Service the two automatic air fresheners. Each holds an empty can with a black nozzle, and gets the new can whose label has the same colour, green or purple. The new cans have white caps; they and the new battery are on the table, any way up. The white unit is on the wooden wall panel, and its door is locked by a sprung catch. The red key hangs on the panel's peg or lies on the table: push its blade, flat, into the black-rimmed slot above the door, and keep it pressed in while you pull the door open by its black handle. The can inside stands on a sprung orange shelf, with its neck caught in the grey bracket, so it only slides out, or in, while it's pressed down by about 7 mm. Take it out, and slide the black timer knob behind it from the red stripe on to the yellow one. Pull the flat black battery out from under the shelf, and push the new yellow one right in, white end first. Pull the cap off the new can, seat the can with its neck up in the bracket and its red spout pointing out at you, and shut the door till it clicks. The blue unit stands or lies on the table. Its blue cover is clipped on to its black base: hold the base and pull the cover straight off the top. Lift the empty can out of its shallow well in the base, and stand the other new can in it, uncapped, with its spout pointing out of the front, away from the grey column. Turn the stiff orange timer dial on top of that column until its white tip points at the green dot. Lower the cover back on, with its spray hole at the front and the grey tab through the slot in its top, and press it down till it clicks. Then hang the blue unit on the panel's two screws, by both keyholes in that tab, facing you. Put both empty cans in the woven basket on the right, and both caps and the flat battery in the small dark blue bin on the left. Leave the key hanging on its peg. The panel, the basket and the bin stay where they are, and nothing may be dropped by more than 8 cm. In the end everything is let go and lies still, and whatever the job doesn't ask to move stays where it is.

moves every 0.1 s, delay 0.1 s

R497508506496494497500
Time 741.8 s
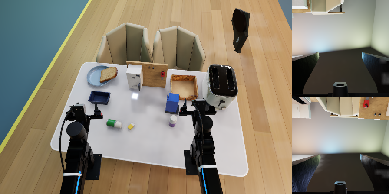C558 R560688362501511599400503500084 L425682356493506600400496493084

R494515511492488494500
R489517513492483492500
R487513514493481492500
R488511514494481491500
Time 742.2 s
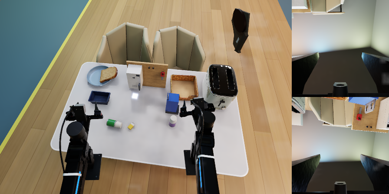C558 R558697366486526595402509483084 L425682356493506600400496493084

R489510515494481491500
R489512514494482491500
R490513514494482491500
R491515514493482491500
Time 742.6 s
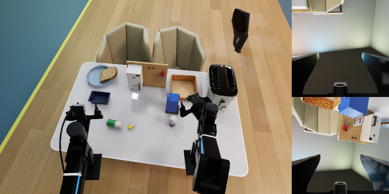C558 R555703372469539587409515460084 L425682356493506600400496493084

R491516514492482491500
R490518512492483491500
R490520511491483491500
R490520511490482491500
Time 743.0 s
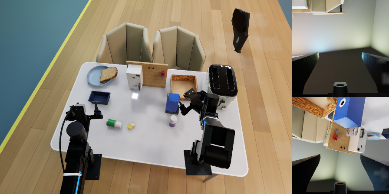C558 R553709377457553573422519441084 L425682356493506600400496493084

R490520511490482492500
R490521509490482492500
R490522508489482493500
R490522508489482493500
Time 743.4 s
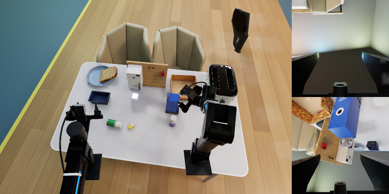C558 R550716383450566555439518423084 L425682356493506600400496493084

R490522508489483492500
R491522508489483492500
R492522507488483492500
R493522505488485492500
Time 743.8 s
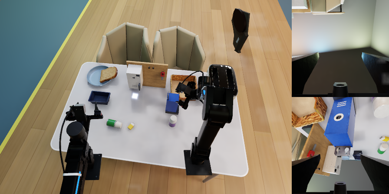C558 R547723389447577535459513410084 L425682356493506600400496493084

R494519503490487493500
R495516501491489495500
R496511498494494498500
R497509497494495498500
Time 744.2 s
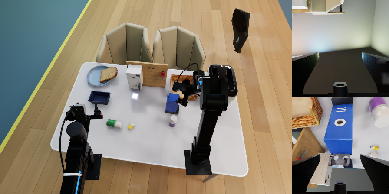C558 R546728392449583522472508404084 L425682356493506600400496493084

R497509499494495498500
R497510500494494498500
R496510499494494498500
R496510499494495498500
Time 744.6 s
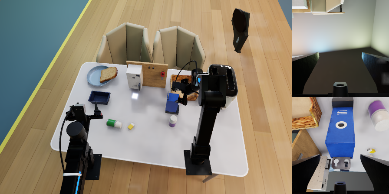C558 R545730393451586514479505402084 L425682356493506600400496493084

R497510498494495498500
R498508496495497499500
R498505495496498500500
R498504495496499500500
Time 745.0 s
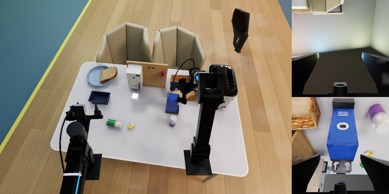C558 R545731394452587510484503401084 L425682356493506600400496493084

R498504496497500500500
R499504495497500501500
R499504495497500501500
R499503496
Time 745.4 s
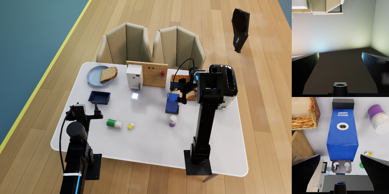C558 R545732394452588509484501401084 L425682356493506600400496493084

R499501498
hold
hold
hold
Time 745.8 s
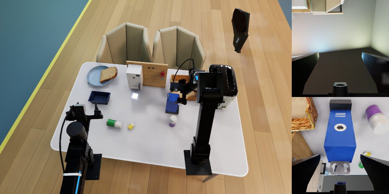C558 R544732393452587508484500401084 L425682356493506600400496493084

hold
hold
R495507501 L505500505498508501500
R491514501 L511500509497515502500
R490519502 L519498512498522503500
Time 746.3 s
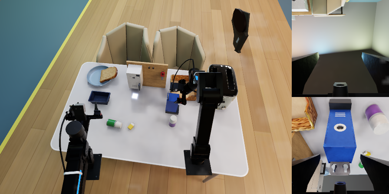C558 R543735393452587507485500401084 L426684357499511599400496499084

R489520502 L522496513499524504500
R493514502 L522499514500524505500
R496508502500502500500 L522501515501523505500
R499504501500502500460 L522504515501523505500
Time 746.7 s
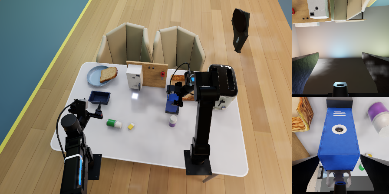C558 R540740394451587507485500401084 L432688362526518595404494528084

R500503500500501500460 L521506515501523505500
R499490499499500500460 L522510516500523505500
R499477499499500500460 L522514516500522505500
R484475498500498500460 L522517515500521505500
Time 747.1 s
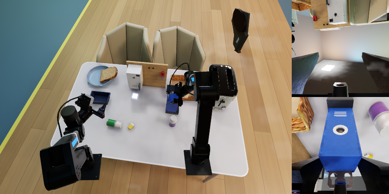C558 R540739393452587506484498401062 L439693367547522585414492550084

R468475501502497502460 L521519514500520504500
R467481503503497503490 L517514511501515503500
R466486503502498503490 L516515509501514502500
R464490505502499502490 L517518510500515502500
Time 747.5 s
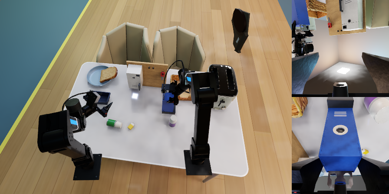C558 R531734392452588503488497401062 L446701373565526572428491569084

R461491506503499502490 L517520510499515502500
R458492506503498503490 L518521510498515502500
R459494506502499503490 L518524510497516502500
R460495506502499502490 L518525509497516502500
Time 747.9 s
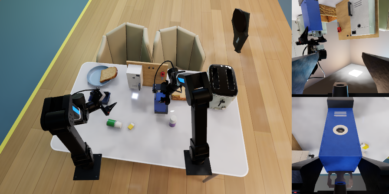C558 R516734392452588501492497400062 L451709379575530558441490580084

R460495506502499502490 L518525507497515502500
R459495507502499502490 L519525507497516502500
R458494507502499503490 L518525507497516501500
R458494507503499503490 L518525506496515501500
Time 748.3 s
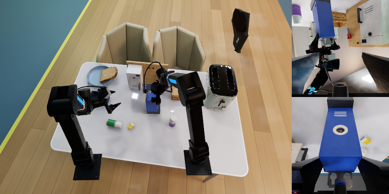C558 R502735392453588499495497400062 L457718384583535543457490590084

R458494506503499503490 L518526505496515501500
R459494506503499502490 L518525506496516501500
R466499507502499502490 L519528506495517501500
R474504507502500503490 L521530507494518501500
